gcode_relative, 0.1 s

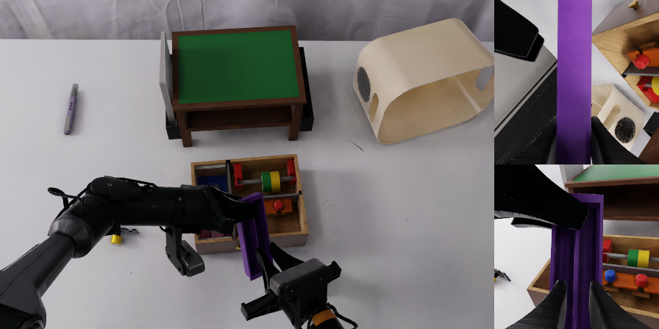R 247 -21 149, 83 49 -26, 46 -87 -19, 17. L 313 17 176, 18 -87 -46, 62 47 -63, 20. Camera -9 8 972, 45 1 -89, 2 -100 0

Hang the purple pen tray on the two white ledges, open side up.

T1 G91 G1 X3.0 Y2.8 Z-0.7 A0.0 B0.0 C0.0 S16.3
T2 G91 G1 X0.0 Y0.0 Z0.0 A0.0 B0.0 C0.0 S0.0
